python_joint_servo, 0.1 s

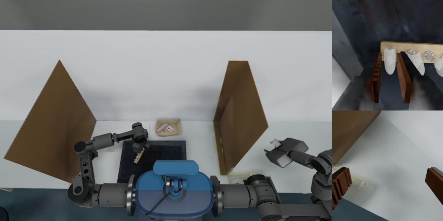R joints 75 0 -113 106 126 -11, 218 -486 377, 58 -1 -81, 50 -79 37, 68. L joints 1 69 -93 -89 90 38, 351 198 40, -1 0 -100, -94 34 1, 14. Camera -152 32 1233, 56 0 -83, 1 -100 0
right.servo_j([1.304, -0.004, -1.964, 1.855, 2.201, -0.185])
right.gripper.move(0.068)
left.servo_j([0.021, 1.205, -1.626, -1.553, 1.567, 0.657])
left.gripper.move(0.014)

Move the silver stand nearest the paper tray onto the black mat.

left.servo_j([0.047, 1.207, -1.621, -1.530, 1.560, 0.663])
left.gripper.move(0.013)
